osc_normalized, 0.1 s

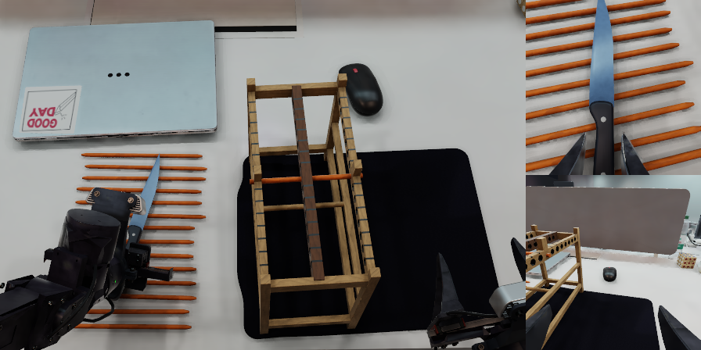R 244 -262 183, 99 15 3, 15 -99 3, 86. L 345 171 20, 61 -16 -78, -25 -97 0, 31. Camera 0 2 830, 49 -3 -87, -6 -100 1

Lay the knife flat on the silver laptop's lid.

[0.000, 0.000, 0.000, 0.000, 0.000, 0.000, -1.00, 0.005, 0.001, 0.003, 0.001, -0.001, 0.006, 0.99]
